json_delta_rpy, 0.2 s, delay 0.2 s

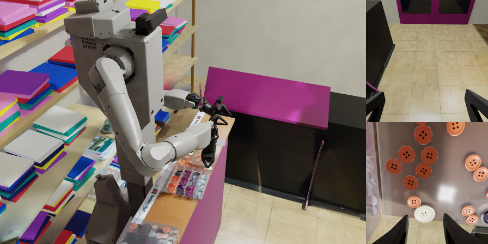R 424 -28 33, -1 0 -100, -16 99 1, 40. L 451 240 143, 93 -1 -36, 0 -100 1, 89. Camera 808 -1447 1294, -28 77 -56, 94 34 0

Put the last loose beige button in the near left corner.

{"right": {"position": {"x": 2.1, "y": -1.3, "z": -2.5}, "grip": 0.45}}
